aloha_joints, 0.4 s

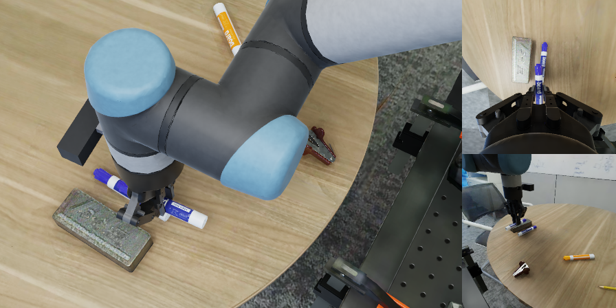R joints -175 -57 105 -138 -90 -2, 582 187 85, 0 0 -100, 13 -99 0, 16. Camera 342 401 855, 23 -36 -90, -84 -54 0
[-3.052, -0.992, 1.828, -2.407, -1.571, -0.037, 0.19]

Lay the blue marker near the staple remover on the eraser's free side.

[-2.905, -0.824, 1.546, -2.294, -1.570, 0.240, 0.00]
